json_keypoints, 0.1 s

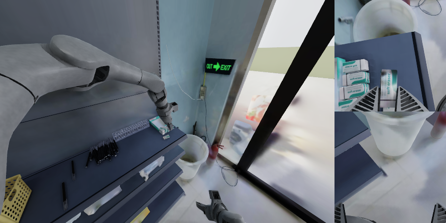R 331 -227 -267, 49 -1 -87, 1 -100 1, 119. L 657 10 103, 31 -20 -93, -83 -53 -16, 23. Base. Camera 58 27 593, 86 0 -50, 0 -100 0
{"right": {"points": [271.7, -226.5, -162.4, 330.2, -157.6, -267.7, 331.2, -296.8, -266.2]}, "left": {"points": [620.3, 34.1, 215.2, 639.2, -1.1, 100.0, 675.0, 21.5, 107.0]}, "base": [0.0, 0.0, 0.000]}

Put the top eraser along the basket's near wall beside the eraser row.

{"right": {"points": [271.6, -226.5, -162.5, 330.1, -157.6, -267.8, 331.1, -296.8, -266.3]}, "left": {"points": [637.0, 35.0, 192.8, 658.8, 1.5, 77.9, 691.2, 22.3, 84.7]}}
